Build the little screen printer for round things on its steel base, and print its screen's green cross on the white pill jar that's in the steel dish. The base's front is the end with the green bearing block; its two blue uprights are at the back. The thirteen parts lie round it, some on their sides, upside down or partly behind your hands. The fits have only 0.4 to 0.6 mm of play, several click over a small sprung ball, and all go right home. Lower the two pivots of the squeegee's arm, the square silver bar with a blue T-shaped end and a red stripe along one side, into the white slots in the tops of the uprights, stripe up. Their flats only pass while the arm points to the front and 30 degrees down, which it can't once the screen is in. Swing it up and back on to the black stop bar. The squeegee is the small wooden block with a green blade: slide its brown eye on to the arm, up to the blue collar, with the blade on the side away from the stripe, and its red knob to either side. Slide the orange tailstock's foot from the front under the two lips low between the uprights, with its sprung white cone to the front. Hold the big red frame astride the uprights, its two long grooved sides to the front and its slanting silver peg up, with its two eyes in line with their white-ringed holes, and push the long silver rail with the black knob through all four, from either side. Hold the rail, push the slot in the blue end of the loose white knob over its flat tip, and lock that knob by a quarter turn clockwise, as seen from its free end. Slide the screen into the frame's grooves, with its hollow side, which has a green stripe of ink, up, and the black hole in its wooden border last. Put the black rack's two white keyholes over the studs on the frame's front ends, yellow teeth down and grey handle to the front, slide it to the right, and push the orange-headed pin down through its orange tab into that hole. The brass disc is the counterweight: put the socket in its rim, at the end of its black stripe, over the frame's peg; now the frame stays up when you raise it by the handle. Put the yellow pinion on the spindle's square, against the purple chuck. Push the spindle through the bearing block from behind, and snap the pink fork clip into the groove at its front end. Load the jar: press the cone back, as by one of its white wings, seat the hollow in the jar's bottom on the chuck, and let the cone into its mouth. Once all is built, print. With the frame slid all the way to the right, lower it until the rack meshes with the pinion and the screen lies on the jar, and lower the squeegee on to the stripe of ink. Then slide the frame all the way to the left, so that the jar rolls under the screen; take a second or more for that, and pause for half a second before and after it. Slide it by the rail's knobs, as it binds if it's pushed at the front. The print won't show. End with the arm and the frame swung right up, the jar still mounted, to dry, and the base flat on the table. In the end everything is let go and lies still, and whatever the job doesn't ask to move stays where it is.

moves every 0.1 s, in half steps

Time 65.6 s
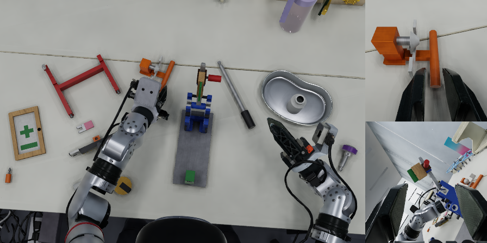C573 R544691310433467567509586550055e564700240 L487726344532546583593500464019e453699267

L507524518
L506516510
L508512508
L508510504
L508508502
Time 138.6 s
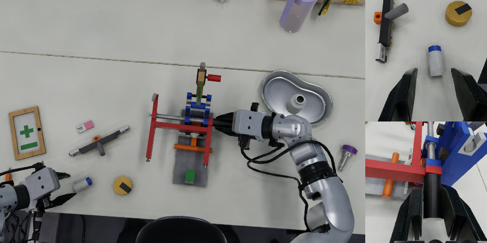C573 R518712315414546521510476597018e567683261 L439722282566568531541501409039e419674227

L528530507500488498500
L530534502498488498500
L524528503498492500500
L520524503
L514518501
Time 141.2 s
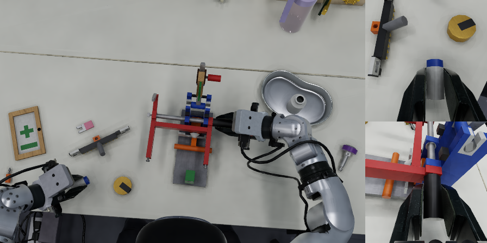C573 R518712315414546521510476597018e567683261 L445722283564569535547500412017e419673226

L500492506
L500496504
hold
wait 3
L502488502506504498490
L504476502512508497490
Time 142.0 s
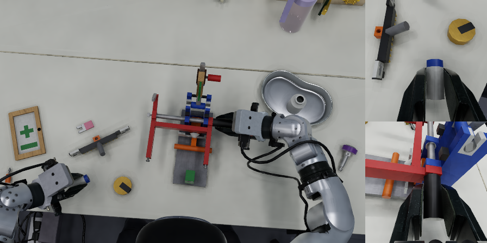C573 R518712315414546521510476597018e567683261 L445720284565567535546502411017e419673226

L515458511522516495490
L527448517528522491490
L537442524531526488490
L539444526533526488490
L541446526532526490490
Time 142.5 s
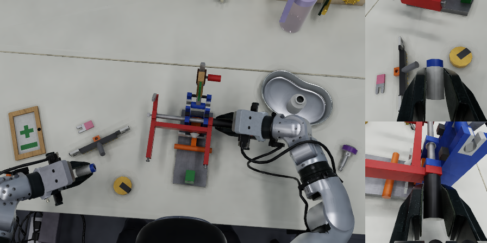C573 R518712315414546521510476597018e567683261 L452708289575555536530521407017e419674228

L543452524529526488490
L543456524529526488490
L543456524529526488490
L543460524528526491490
L543460524528526491490
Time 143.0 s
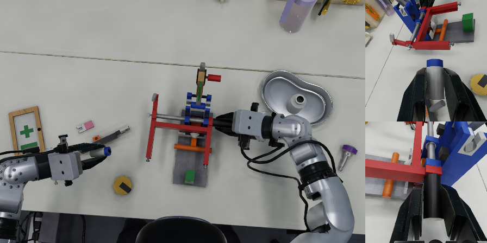C573 R518712315414546521510476597018e567683261 L462696296586540531513543411017e420678237

L543464524528526491490
L541468522528526491490
L539470522528526493490
L537472520528526493490
L531478516528526495490
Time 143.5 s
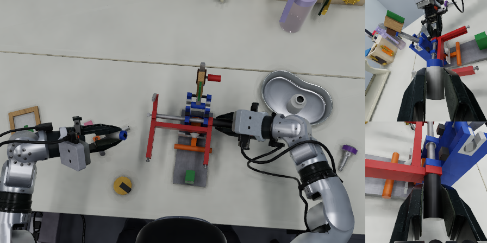C573 R518712315414546521510476597018e567683261 L471686302594526521500563422017e423684248

L527484515528526495490
L514494507518516497490
L506504502508508500490
L504508498
L506504500
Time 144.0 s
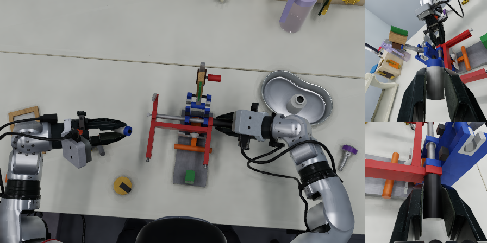C573 R518712315414546521510476597018e567683261 L473685303596522515495571429017e427686254

L506502500
L506502500
L504502500
hold
hold
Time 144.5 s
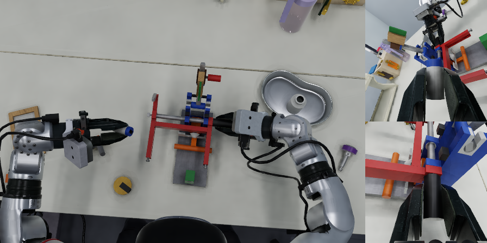C573 R518712315414546521510476597018e567683261 L473685303597522514494571429017e427686254

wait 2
R500500500512500499504 L500496504494498504504
R500500502526500497500 L498494508489496511500
R498498502536500496500 L497512520481492517500
R498498502538500494500 L498530530477490521500
R498498502538500494500 L496554538473488523500
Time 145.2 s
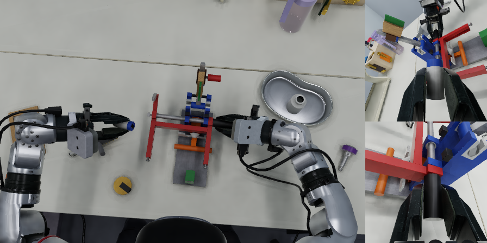C573 R518712315415542530510457590018e568685259 L474687307593533515490563423017e427683257

R498498502538498494500 L494568540469488526500e510484530
R498498504538498496500 L494576540469486526500e514488533
R500498504536500496500 L494578538469486526500
R500498502524500497500 L493556526479490517500
R498498502520500497500 L495546522483492517500
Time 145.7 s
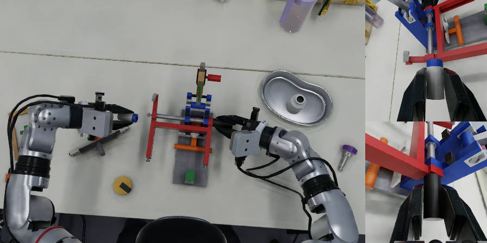C573 R518712316416537539508437577018e569686256 L474701314585550514488545411017e430682264

R498498502520500497500 L497542522485494515500
R500498502520500497500 L499540522485494515500
R500498502516500499500 L497534516487494513500
R498498502514500499500 L501526512489494513500
R498500502514500499500 L506520510489494511500
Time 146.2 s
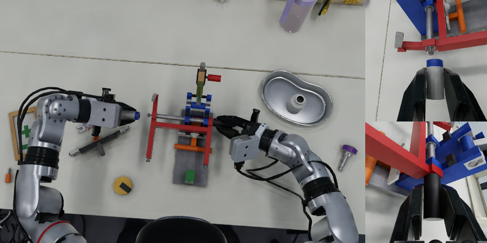C573 R518711316416533543507428569018e569687255 L474707318580559511487535407018e434682267

R498500502514500499500 L508516510490496508500e505486512
R498500502512500499500 L506514510492496506500e505484512
R498500502510502499500 L506514506492496504500
R498500500510502499500 L506512506492494504500
R498498502508502500500 L506506508492496504500
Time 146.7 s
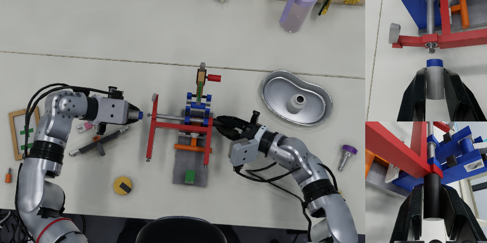C573 R518711316416530546506422562018e569687254 L476711319576565509488528405018e435680270

R498498502518500497500 L506502506
R498498502528500497500
R498498502522500499500
R500500502510500499500
R500500502
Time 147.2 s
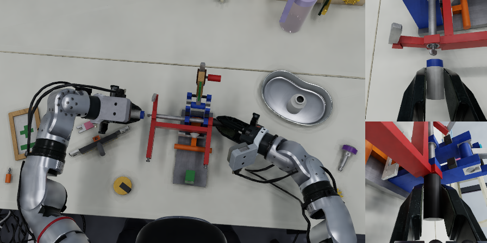C573 R518711316417525549505415552018e569688254 L476712319575565508488526404018e436680271

hold
hold
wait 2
L504498500502498500500
L506498500
L508498498
